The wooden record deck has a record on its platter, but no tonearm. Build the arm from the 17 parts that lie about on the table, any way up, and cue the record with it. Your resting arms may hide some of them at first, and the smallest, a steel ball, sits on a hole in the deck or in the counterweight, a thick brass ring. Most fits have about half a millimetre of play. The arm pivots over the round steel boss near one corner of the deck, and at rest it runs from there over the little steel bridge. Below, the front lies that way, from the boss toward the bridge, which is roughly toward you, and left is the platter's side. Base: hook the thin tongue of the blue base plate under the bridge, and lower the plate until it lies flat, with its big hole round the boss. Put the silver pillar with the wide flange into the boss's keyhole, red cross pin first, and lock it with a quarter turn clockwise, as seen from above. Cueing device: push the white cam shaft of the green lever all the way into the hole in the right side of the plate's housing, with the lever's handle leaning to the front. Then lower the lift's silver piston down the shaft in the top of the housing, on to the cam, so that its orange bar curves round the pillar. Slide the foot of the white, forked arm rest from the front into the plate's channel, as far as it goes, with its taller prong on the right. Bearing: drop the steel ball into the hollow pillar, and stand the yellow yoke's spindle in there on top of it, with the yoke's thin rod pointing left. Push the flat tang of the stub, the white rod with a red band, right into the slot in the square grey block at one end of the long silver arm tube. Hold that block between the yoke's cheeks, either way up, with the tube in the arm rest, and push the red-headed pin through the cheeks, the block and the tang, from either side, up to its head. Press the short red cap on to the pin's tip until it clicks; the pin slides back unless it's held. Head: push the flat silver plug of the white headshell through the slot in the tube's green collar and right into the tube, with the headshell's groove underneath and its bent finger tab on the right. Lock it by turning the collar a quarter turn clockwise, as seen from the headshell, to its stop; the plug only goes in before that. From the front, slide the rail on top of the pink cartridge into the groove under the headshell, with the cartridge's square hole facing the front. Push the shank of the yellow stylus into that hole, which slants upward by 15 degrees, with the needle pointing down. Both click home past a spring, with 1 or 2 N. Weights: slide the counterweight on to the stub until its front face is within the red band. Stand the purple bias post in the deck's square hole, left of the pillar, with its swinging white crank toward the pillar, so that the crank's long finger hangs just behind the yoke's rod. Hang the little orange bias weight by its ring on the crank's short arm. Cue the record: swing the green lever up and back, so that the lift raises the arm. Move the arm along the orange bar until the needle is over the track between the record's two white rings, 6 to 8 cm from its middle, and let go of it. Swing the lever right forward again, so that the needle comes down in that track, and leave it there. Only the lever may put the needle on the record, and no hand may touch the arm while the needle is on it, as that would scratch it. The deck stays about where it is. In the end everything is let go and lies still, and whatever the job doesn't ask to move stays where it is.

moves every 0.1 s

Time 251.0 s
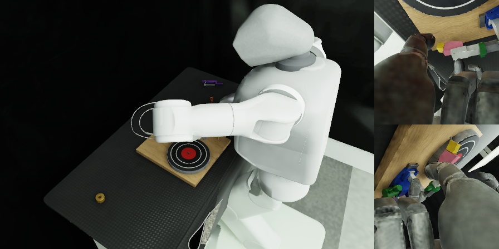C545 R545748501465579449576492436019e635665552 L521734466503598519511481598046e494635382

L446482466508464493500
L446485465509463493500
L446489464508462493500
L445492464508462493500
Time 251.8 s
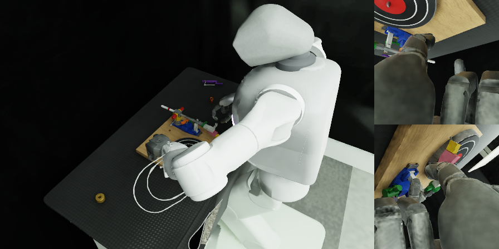C545 R545748501465579449576492436019e635665552 L473728436489591541414470542046e509638347

L447511465507464493500
L448515465507464494500
L450518467508465494500
L451521467508466493500
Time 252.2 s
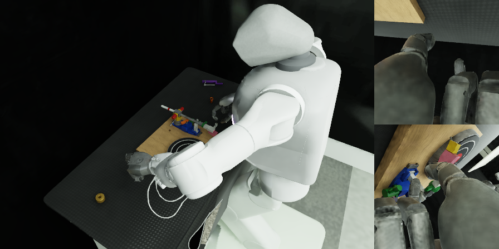C545 R545748501465579449576492436019e635665552 L450735421475588541403478486046e506642351

L451524468507466493500
L452527469507467494500
L454530470507468494500
L456533471507469494500
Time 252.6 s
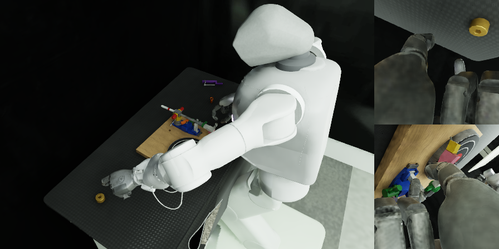C545 R545748501465579449576492436019e635665552 L428747406463586534422491438046e501651361

L463534476506473495500
L469533480505477495500
L481528493503488497500
L491523504501497499500
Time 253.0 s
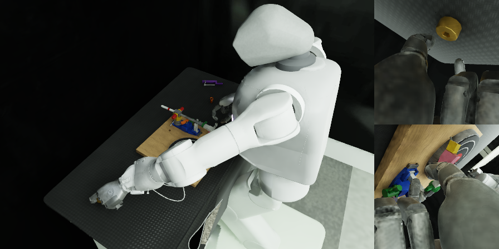C545 R545748501465579449576492436019e635665552 L416759399459586529441499419046e500663371

L496512504
L500503502
hold
hold
L495509503500504500500
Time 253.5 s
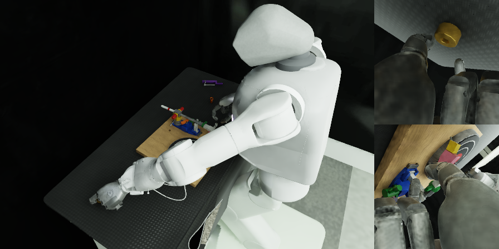C545 R545748501465579449576492436019e635665552 L415762400459586529441499419046e501666375

L491517505500508499500
L495517506500506499500
L497512505
L498508505
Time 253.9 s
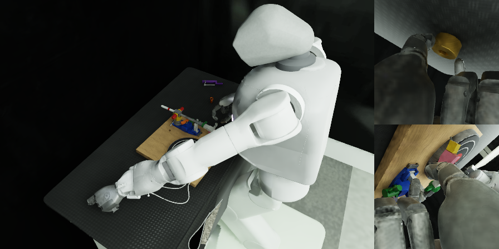C545 R545748501465579449576492436019e635665552 L412767402461587532436499423046e502673380

L498506504
L499504502
L501502501
hold
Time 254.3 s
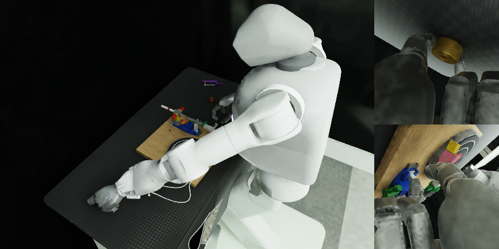C545 R545748501465579449576492436019e635665552 L412769403462587532436500423046e503675382

hold
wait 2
L500500500500500500460
L500500500500500500460
L500500500500500500468
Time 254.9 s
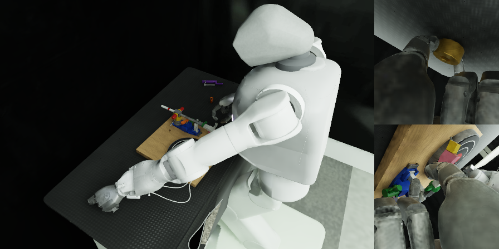C545 R545748501465579449576492436019e635665552 L412769403462587532436500424035e503674382

L500500500500500500468
L500500500500500500468
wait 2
L500495500
L500491500
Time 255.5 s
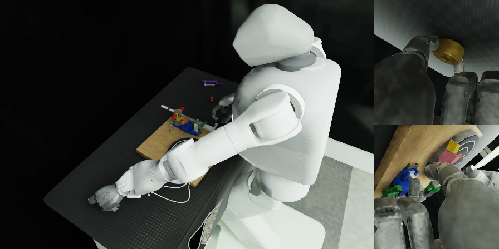C545 R545748501465579449576492436019e635665552 L412768403462587532436500423035e502673381

L499484499
L499480499
L498480498
L498483499
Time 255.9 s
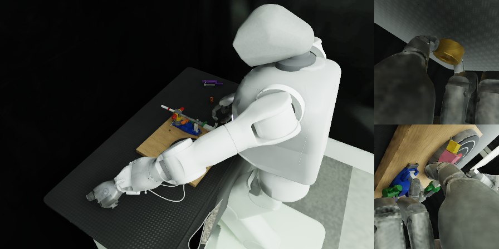C545 R545748501465579449576492436019e635665552 L412760403462587532436500423035e500667376

L499490499
L499497499
hold
hold
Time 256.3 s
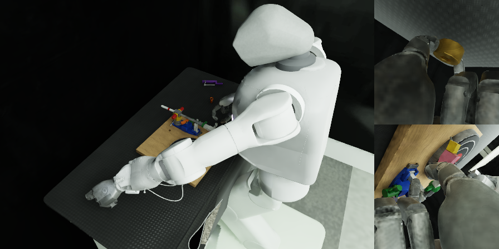C545 R545748501465579449576492436019e635665552 L412759402462587532436500423035e500664374

hold
hold
R494490500494501503529 L509493509505501495490
R488480499489502505529 L518486517510502491490
R478469498482503510513 L526477524516503487490
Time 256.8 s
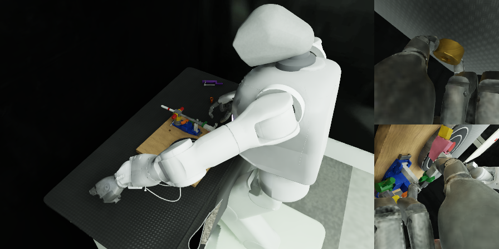C545 R541742500459569440575488435046e635665552 L418755409472586543434515426035e500660369

R470461495475503514500 L535472532522504483490
R465458493471503516500 L539467535525503482490
R462457490469504517500 L542467536526503482490e510478474
R459458487469504517500 L542466537528502483490e510483478
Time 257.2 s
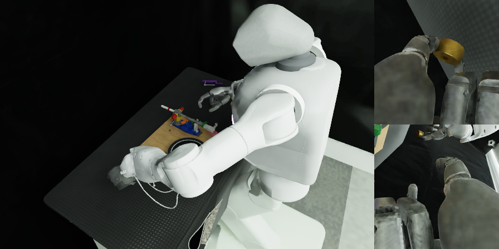C545 R525723497443525422575478438047e629670551 L436741425497567574442559444035e504651356

R458460485469503517500 L541466538528501483490
R459461482471503516500 L542467538528501484490
R461463481473503515500 L543468538529500484490
R468470482479502511500 L543468538529498485490
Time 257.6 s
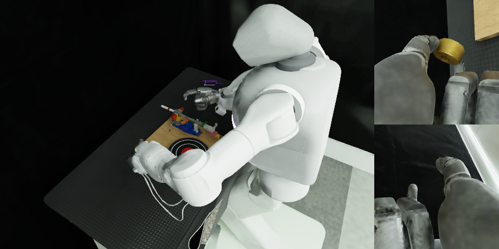C545 R509708492438481424578472444047e618682547 L453729440509533594458587474035e508648350

R475478484485501507500e486530479 L543468538528497485490
R482485485493501504500e493525481 L544468538528496485490
R488494484 L544468539528495485490
R494497492 L544469539527494485490
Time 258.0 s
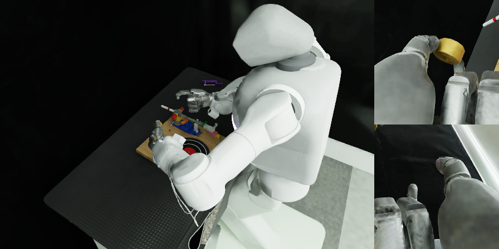C545 R500701485439468428579470446047e613691540 L474712460504483598482597518035e509652349

R499499498 L544469539526494485490
Re507509493 L541471536523494486490
Re509511491 L538473534521493486490
R501502499 L528481525515495490490
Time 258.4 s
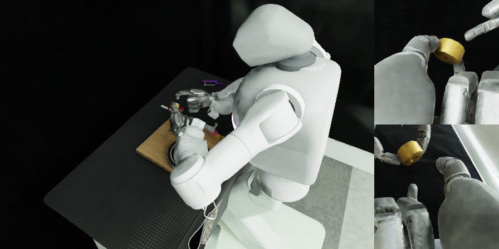C545 R500701484439468428579470446047e614693538 L491700475487452587498588548035e508660354

L520487517510497493490
L510493508505498496490
Re505507494 L503498502
Re505506495
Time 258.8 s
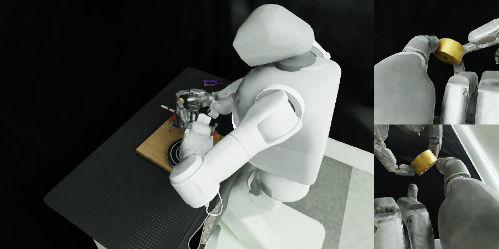C545 R500701485439468428579471446047e615694537 L495698478483448583501585553035e507663357

hold
hold
hold
hold
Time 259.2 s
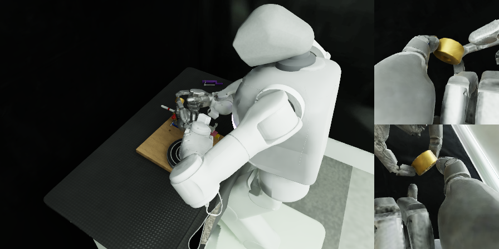C545 R500701485439468428579471446047e615695537 L495698478483448583501585553035e507663357

hold
hold
hold
R496497494
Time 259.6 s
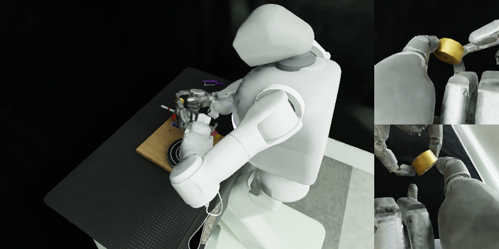C545 R499701484439468428579470446047e615695537 L495698478483448583501585553035e507663357

R493495488
R493495488
R494496491500499499500
R495497493e499507493
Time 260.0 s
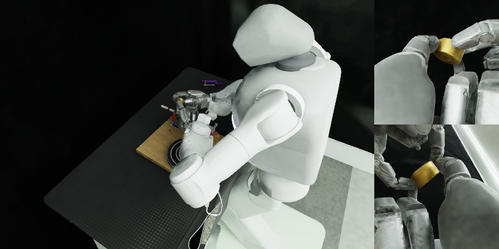C545 R497699480439469427579470447047e612696535 L495698478483448583501585553035e507663357

R495497494e500509491
R497499496
hold
hold
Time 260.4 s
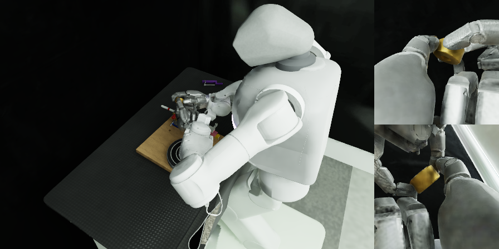C545 R496698479439469427579470447047e612698533 L495698478483448583501585553035e507663357

hold
R500500500500500500460
R500500500500500500460
R500500500500500501468
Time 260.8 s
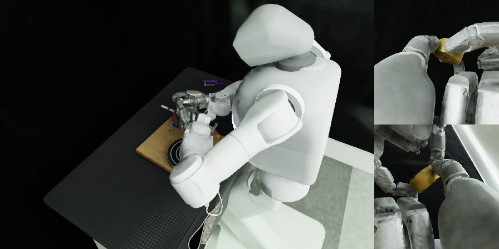C545 R496698479439468427579470447036e612698533 L495698478483448583501585553035e507663357

R500500500500500501468
R501500500500500500468
hold
hold
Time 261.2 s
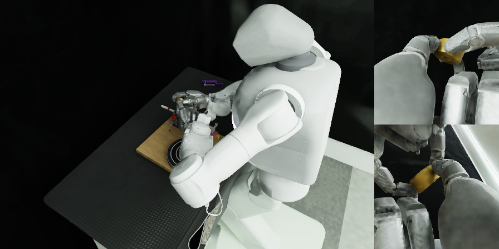C545 R496698479439468427579470447036e612698533 L495698478483448583501585553035e507663357

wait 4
L500500500500500500517
L500500500500500500517
L500500500500500500514
hold
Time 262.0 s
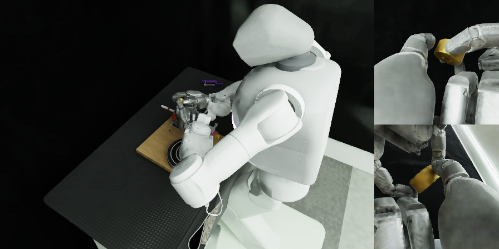C545 R496699479439468427579470447036e612698533 L495698478483447583501584553046e507663356

hold
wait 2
L502505494
L503509487
L503511483
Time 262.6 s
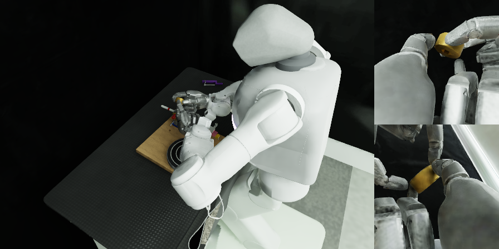C545 R496699479439468427579470447036e612698533 L496699475483447583501584554046e508663355

L503511482
L502507489
L501502497
hold
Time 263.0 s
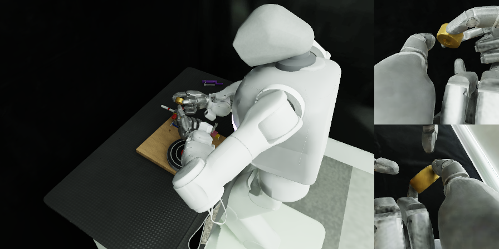C545 R496699479439468427579470447036e612698533 L496702471483447583501584554046e510662353

hold
R495492507508500499490 L500500500500500500472
R491484514516499499490 L500500500500500500472
R486485524527497500490 L500500500500500500492
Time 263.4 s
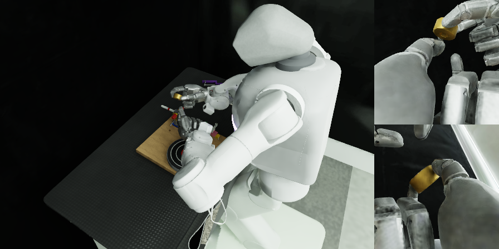C545 R493695483440483422580479444036e610692539 L496702471483447583501584554018e510662353

R483489530535496500490
R481494534538495502490
R480500534540493504490
R481508533540491505490 L493507508495503496500
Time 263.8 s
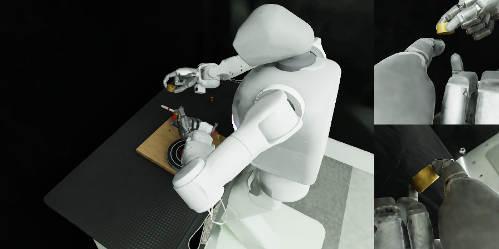C545 R485695497448529420585515450036e605677548 L496703471483449584503585552018e509662353

R482512531539490506490 L487514516491506493500e497503506
R483517528538489508490 L478521526486510491500e491504516
R483521527538488508490 L473529534481513489500
R484526526537487508490 L469528539478513493500
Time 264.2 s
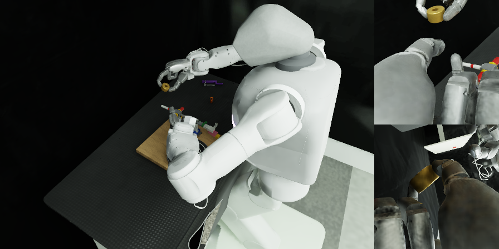C545 R478704510455567441588545484036e595669548 L486714483492474596521594527018e504662363

R484529525537487509490 L468531542475514497500
R484535524537486509490 L468531543476512504500
R484537524537486509490 L469530544478510510500
R484541523537486509490 L473528540482506513500
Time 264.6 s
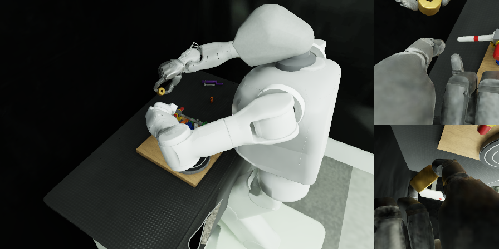C545 R471720523453585477579552532036e583666543 L471729500507510599514598489018e497662387

R484544523537485509490e466494479 L477524537486504514500
R485548521536485508490e464498473 L484518528490503512500
R484548520535486508490 L491511520495502510500
R488543511527490506490 L496506510498501505500
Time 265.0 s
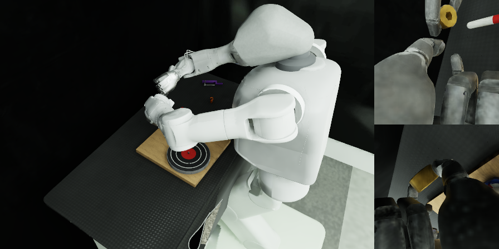C545 R465741534444582513564532570036e569667532 L464736510507524597497597476018e497662404

R493536506519493504490 L500501503e499494507
R503519497509496502490 Le498493504
R513505486e507478521 L500498501
R509498499e503480515 L500500501
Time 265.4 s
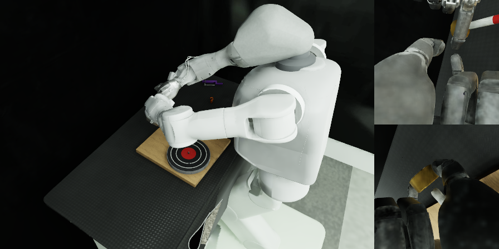C545 R466748532441579519559525577036e567668529 L464736510508524597497597476018e497661406

R502498502
hold
hold
hold
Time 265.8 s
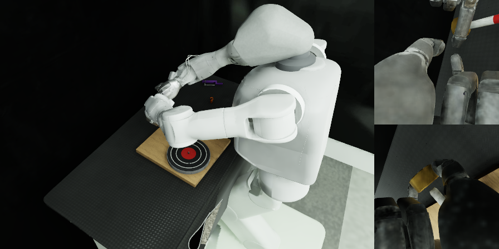C545 R467748532441578520559525577036e567666530 L464736510508524597497597476018e497661406

hold
R499500499500499501490
R499500497
R500501497
hold
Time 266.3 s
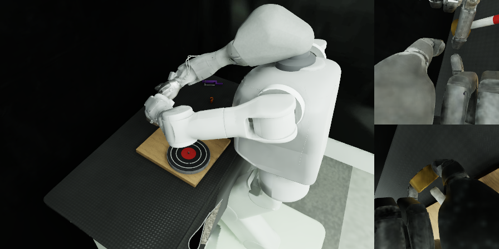C545 R467748532441578520559525577036e567666530 L464736510508524597497597476018e497661406

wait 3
R502500499
R503500498
R502499499
R502499499e496490499
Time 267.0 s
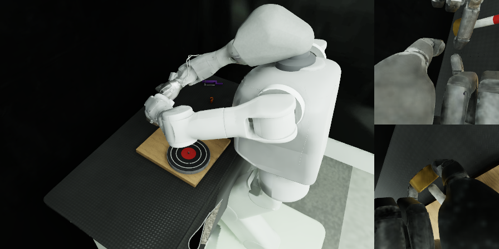C545 R468748531441578519559525577036e567665531 L464736510508524597497597476018e497661406

R502500499e494489497
R500498498
R501499499
R502499499
